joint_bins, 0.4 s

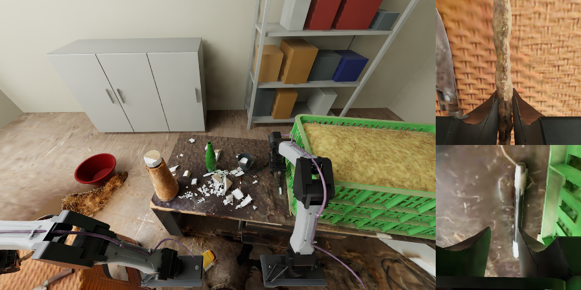R joints 1 117 90 -50 14 10, 404 -260 52, 21 -24 -95, -21 -96 20, 30. L joints 90 117 119 -68 -15 -32, -22 687 185, -26 40 -88, 83 56 1, 12. Camera -106 49 802, 70 1 -71, 0 -100 -1

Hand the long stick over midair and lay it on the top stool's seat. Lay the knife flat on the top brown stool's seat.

128 128 129 128 128 129 89 128 127 120 135 127 127 0
